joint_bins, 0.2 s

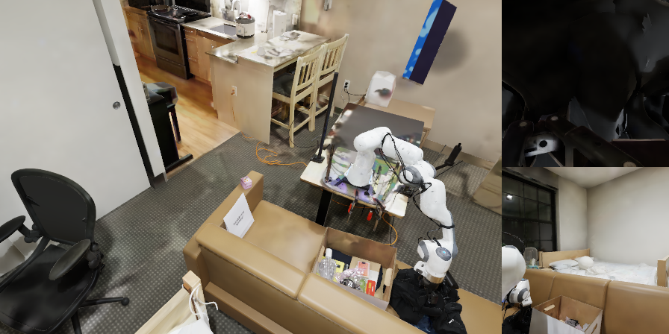R joints 59 77 -14 -72 32 156 93, 500 520 109, 12 12 -99, 88 44 16, 88. Camera 1578 46 1680, -65 -36 -66, -48 87 0

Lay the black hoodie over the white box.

127 133 128 133 128 128 129 255
